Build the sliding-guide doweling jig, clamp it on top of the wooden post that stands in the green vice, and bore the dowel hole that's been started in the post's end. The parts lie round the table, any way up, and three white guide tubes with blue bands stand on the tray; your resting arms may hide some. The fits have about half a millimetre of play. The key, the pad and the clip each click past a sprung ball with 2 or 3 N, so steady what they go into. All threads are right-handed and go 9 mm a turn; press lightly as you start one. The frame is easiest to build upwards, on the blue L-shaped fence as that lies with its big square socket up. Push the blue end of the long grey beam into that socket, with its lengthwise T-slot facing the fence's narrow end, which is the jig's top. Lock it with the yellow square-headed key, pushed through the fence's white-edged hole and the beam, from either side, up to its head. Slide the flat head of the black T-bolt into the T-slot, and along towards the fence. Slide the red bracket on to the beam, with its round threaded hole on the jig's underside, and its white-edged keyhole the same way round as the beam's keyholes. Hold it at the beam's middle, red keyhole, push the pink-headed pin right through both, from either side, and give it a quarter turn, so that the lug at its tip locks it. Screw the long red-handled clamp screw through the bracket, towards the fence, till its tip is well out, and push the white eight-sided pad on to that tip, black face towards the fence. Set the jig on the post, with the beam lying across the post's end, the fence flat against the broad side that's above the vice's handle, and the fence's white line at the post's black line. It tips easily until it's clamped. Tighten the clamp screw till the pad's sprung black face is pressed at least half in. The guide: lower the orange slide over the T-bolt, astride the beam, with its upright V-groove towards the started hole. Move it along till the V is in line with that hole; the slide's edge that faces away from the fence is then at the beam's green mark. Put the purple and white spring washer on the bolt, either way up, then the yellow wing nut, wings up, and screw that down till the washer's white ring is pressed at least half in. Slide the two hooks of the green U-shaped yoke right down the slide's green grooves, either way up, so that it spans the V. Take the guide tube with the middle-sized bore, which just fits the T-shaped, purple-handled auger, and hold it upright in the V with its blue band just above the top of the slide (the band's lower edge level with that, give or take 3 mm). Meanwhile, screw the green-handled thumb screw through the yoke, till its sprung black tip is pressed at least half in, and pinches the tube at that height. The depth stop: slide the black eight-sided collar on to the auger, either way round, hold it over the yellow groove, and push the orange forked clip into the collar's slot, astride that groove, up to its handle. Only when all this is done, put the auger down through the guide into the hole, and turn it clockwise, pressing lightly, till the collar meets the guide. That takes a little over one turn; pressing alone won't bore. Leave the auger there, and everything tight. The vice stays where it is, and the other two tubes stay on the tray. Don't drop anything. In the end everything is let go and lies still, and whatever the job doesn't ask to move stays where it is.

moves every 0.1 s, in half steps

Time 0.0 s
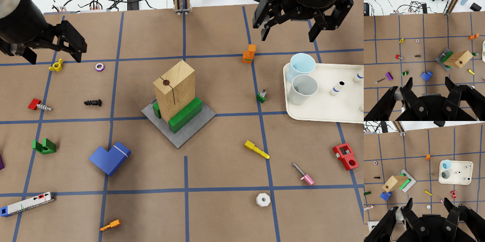C565 R549610341495600506600505497087 L435613335502599515600498500088

R479510494500496500480 L489516488498488501460
R457520490500490500480 L478532474498476501460
R411540478499480498480 L452566446496448505460
R371558468499472498490 L428596421496424508490
